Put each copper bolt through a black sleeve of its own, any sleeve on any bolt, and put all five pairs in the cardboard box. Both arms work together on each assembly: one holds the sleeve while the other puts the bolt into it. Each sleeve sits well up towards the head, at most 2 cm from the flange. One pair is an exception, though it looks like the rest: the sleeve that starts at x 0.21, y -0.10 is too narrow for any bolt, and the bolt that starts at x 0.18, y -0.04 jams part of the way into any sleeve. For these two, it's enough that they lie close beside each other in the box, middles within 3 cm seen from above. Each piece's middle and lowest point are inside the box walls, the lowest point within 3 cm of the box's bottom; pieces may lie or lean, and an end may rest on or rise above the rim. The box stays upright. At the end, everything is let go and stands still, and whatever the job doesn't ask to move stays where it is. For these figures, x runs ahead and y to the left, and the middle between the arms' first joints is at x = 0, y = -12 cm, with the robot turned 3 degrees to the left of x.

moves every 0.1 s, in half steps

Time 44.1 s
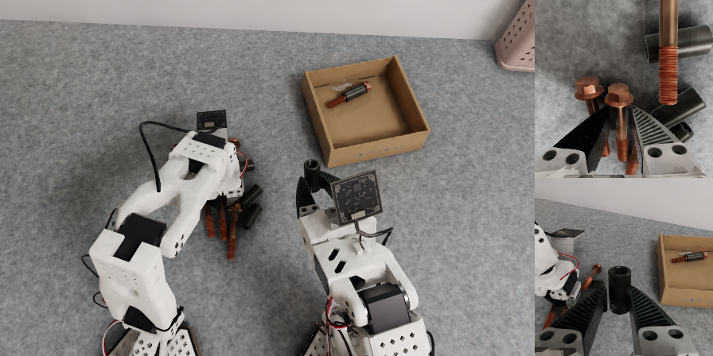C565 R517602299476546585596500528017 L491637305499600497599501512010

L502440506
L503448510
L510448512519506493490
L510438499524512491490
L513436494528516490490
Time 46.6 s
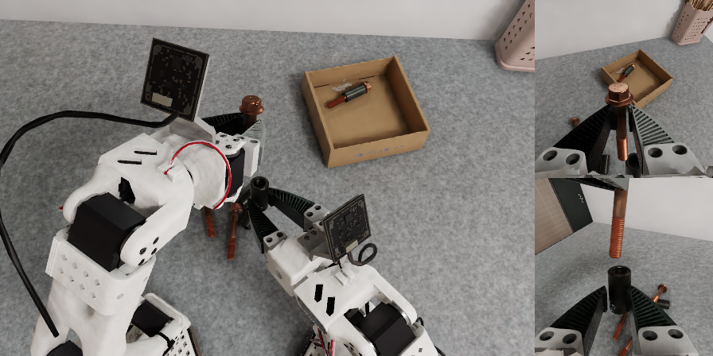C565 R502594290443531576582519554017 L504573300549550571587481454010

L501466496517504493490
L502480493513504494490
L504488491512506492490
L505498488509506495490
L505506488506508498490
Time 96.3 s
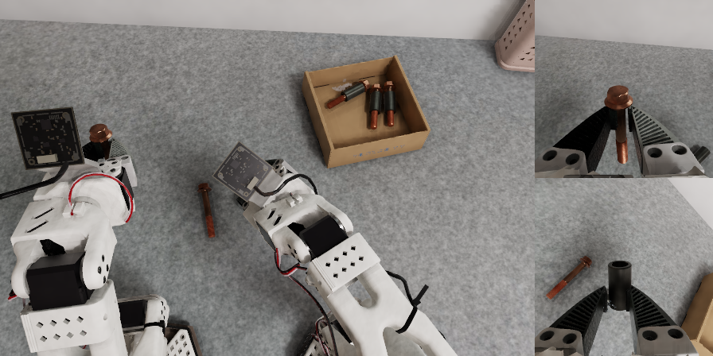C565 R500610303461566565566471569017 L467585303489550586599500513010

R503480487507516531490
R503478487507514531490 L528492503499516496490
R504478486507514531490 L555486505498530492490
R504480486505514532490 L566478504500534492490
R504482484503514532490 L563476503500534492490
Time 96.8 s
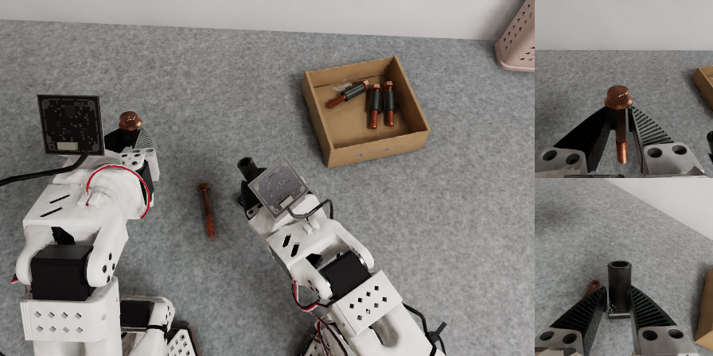C565 R501604300454550573580489559017 L477582304506548587600498494010

R504484486503512532490 L561470504504532491490
R504482486503510532490 L564468505506532490490
R503480487501510533490 L568468506504532491490
R503480487501508533490 L568470504502530491490
R502488491502504520490 L542478503502518493490
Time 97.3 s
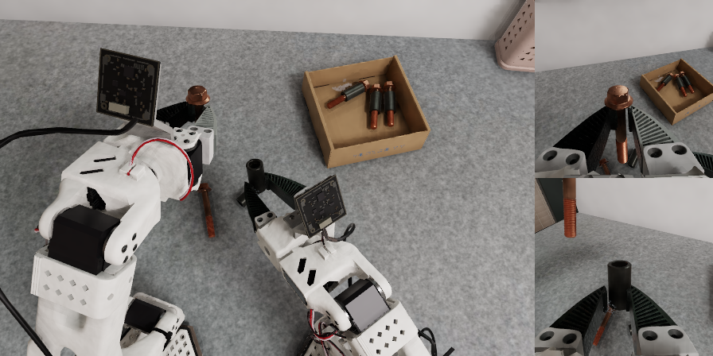C565 R501599296448534578585511552017 L493575305532546583594492468010

R502492493502504516490 L536480502502514493490
R502490493501504518490 L544480502502518493490
R502490493500504516490 L542480501502516493490
R501494496500502515490 L534482501500512494490
R501494496501502510490 L525486499501508496490
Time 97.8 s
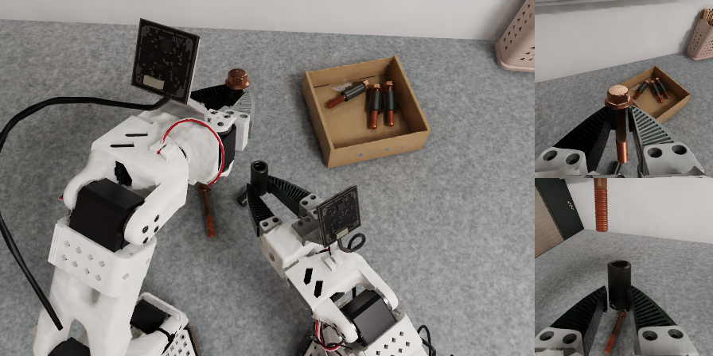C565 R502597295446527580584521550017 L502571306544543579589489457010

L517498495499506496490
L514506492499506496490
L514512492499506498490
L514514492498506499490
L514518492494506500490
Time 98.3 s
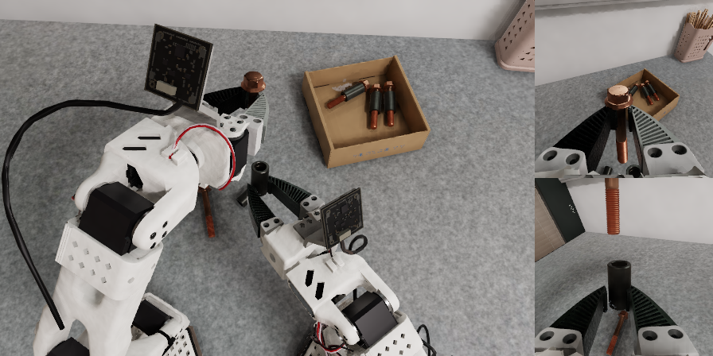C565 R502597295446526580584522550017 L505571305549540577587487452010

L512514492498506499490
L510514493496506501490
L507512496
L504510499
L504510499
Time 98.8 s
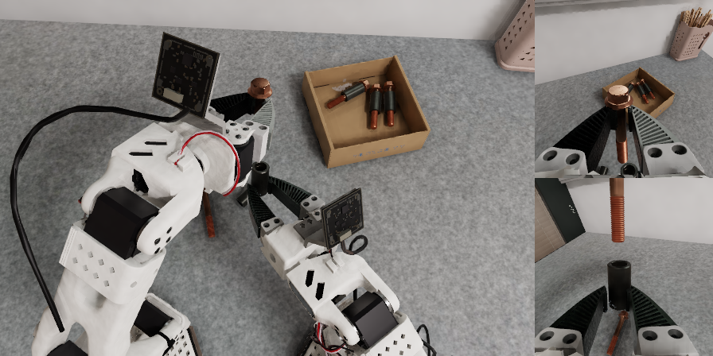C565 R502597295446526580584522550017 L506572304551540576586486450010

L503508497
L503508497
L502504499
hold
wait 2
L501506496
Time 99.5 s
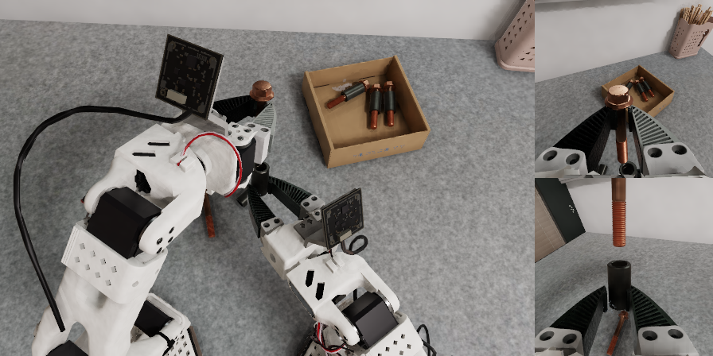C565 R502597295446526580584522550017 L506573304551542575585486450010

L502510493499502498490
L504506493
L503504495499502498490
hold
hold
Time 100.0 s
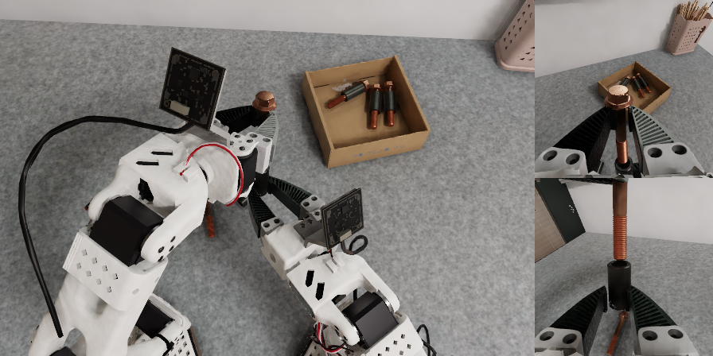C565 R502597295446526580584522550017 L507574302552542574585485449010

hold
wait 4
L499504498
L499506496
L501510496
L501510496
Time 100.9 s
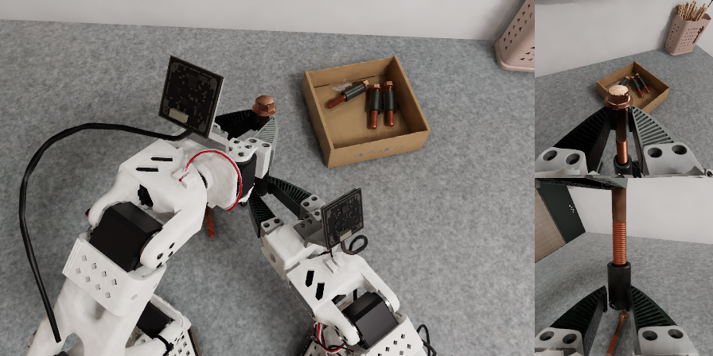C565 R502597295446526580584522550017 L507575302553541574584485448010

L499514496
L499514496500500500490
L500518494
L499524490500502500490
L499528490
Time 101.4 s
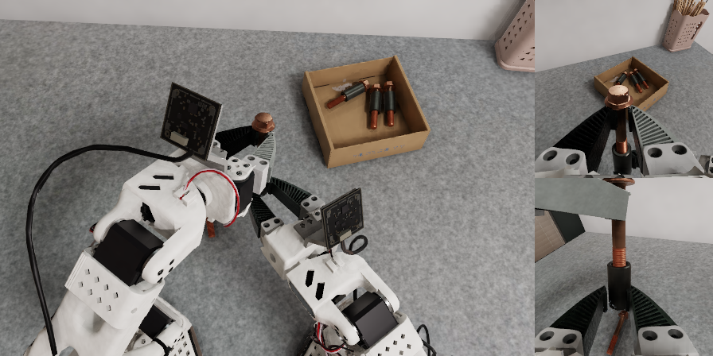C565 R502597295446526580584522550017 L507580300554540574583484447010

L499530490498502501490
L498518494
L499514496
L500520494
L500522494498502501490
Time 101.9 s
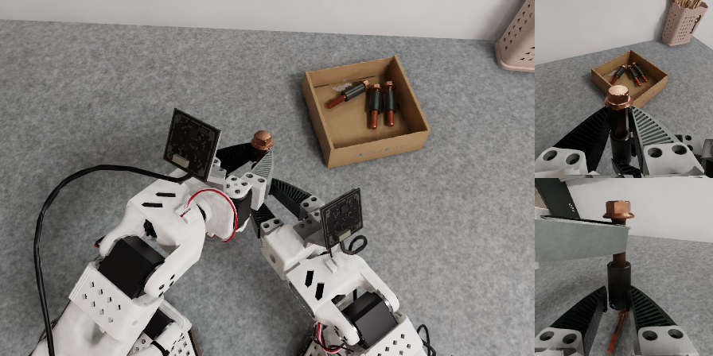C565 R502597295446527580584522550017 L506584298556540573583484446010

L499510496
L499510496
L501516496
L500520494
L500522494495502504490
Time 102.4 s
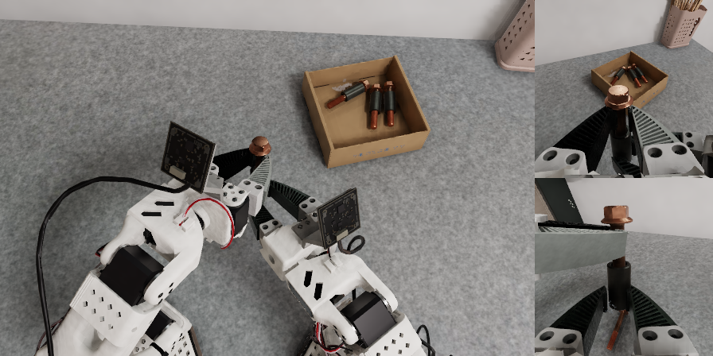C565 R501598294446528579584522550017 L506586298556537574582483446010

L502516493495502504490
L503512495495502504490
L503512495495502504490
L503510495
L503510497
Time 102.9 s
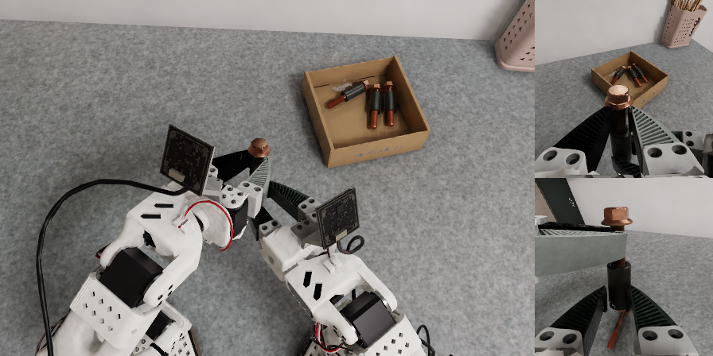C565 R501599294445529579584522550017 L506586297556537574582483446010

L503510497
L503508497
L501508498
L501506498
L501504498
L501504498
hold
L501502498501502502514
L501502498500502500512
L500502500500500500510
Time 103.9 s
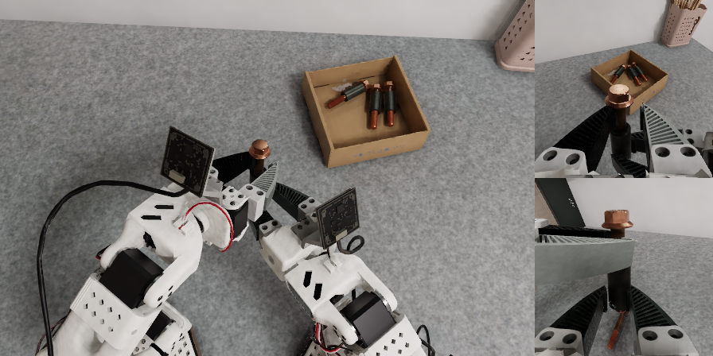C565 R501599294445529579584522550017 L506586297556538574582483446020

hold
hold
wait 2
L484488496500494500500
L468476490499490498500
L474456497503490497500
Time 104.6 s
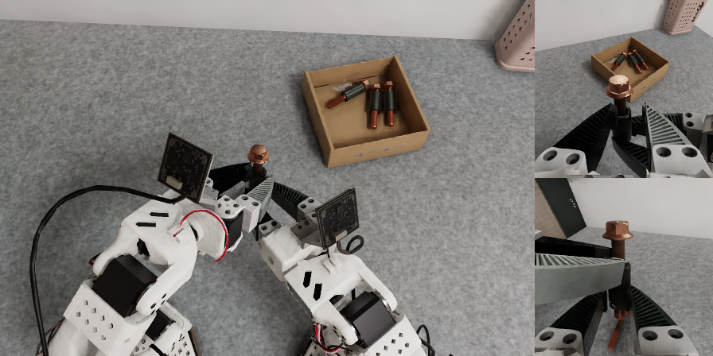C565 R501598294445528579583522550017 L504588294555544571583483446021

L485442506503490497500
L491450511507492494500
R500504500 L490464509512492490500
R500506500 L490480509509492493500
L490480509507492496500
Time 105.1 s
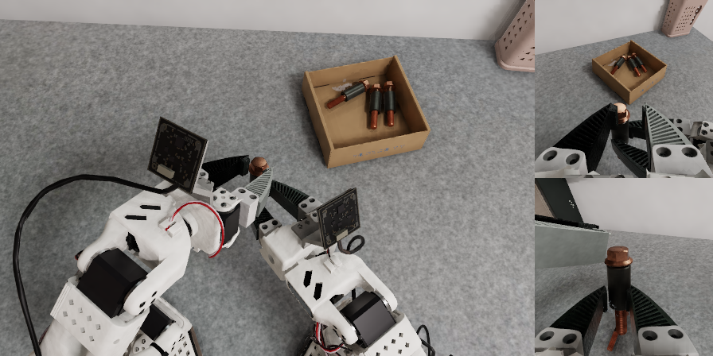C565 R501598295445528579584522550017 L504583294555545571583483447021

L490482509507494496500
L490480509509492493500
L493486506505496496500
L495490504
L497492503
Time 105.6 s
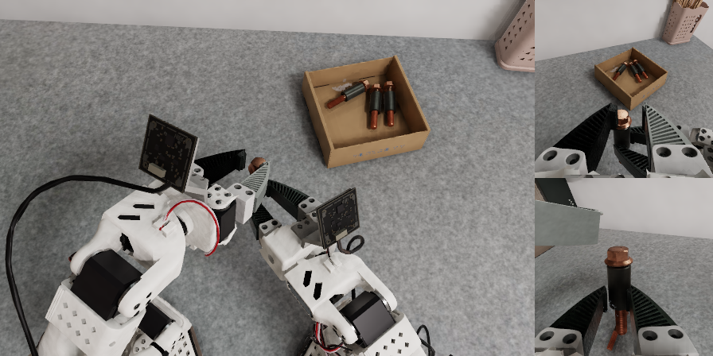C565 R501598295445528579584522550017 L503581295554542573583483448021

hold
hold
hold
L478490488499494502506
L458480475496490507506
R517504518497512490490 L454500486491484511505
